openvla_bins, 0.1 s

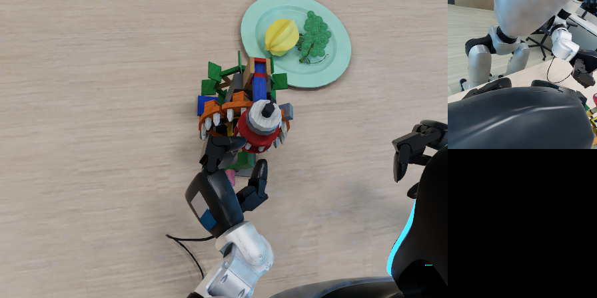R 265 52 644, -64 76 -9, -72 -64 -27, 25, tips -33 68 133, -34 99 125, -59 42 53. L 38 8 633, 64 -66 39, -67 -73 -13, 29, tips 25 66 119, 26 103 121, 54 44 49. Camera 728, 19 -41 -89

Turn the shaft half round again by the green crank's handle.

131 130 129 128 128 129 85 128 128 128 128 128 128 128 128 128 128 129 128 128 126 129 68 128 128 128 128 128 128 128 128 128
